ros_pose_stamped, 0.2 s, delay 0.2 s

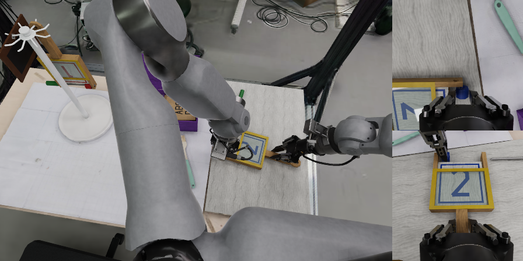R 393 -41 20, 8 51 -85, 99 -17 -1, 22. L 385 131 18, 14 -2 -99, 17 98 0, 24. Camera 6 173 872, 46 7 -88, 15 -99 0
right_pose: {position: {x: 0.3927, y: -0.0409, z: 0.0203}, orientation: {x: -0.737, y: -0.619, z: -0.205, w: 0.177}}
right_gripper: {position: 0.0219}
left_pose: {position: {x: 0.3853, y: 0.1311, z: 0.0182}, orientation: {x: 0.087, y: 0.994, z: -0.006, w: 0.072}}
left_gripper: {position: 0.0238}

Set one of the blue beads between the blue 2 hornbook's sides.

right_pose: {position: {x: 0.3925, y: -0.0408, z: 0.0202}, orientation: {x: -0.737, y: -0.619, z: -0.205, w: 0.176}}
right_gripper: {position: 0.0000}
left_pose: {position: {x: 0.3852, y: 0.1301, z: 0.0183}, orientation: {x: 0.090, y: 0.993, z: -0.008, w: 0.072}}
left_gripper: {position: 0.0360}
